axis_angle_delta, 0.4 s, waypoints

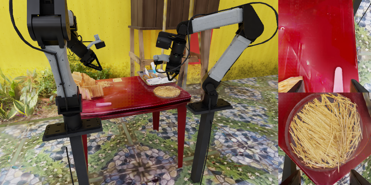R 151 -169 124, 34 -1 -94, 81 -51 30, 49. L 196 183 186, 1 -66 -75, -100 -4 2, 44. Camera -598 231 395, 88 -27 -40, -29 -96 0

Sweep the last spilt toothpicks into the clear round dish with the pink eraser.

right position: 0.5 0.5 1.9; rotation: 0.95 0.26 0.15 4.5; gripper: 5.0
left position: -0.3 -0.1 1.0; rotation: -0.86 -0.48 -0.15 1.3; gripper: 4.5
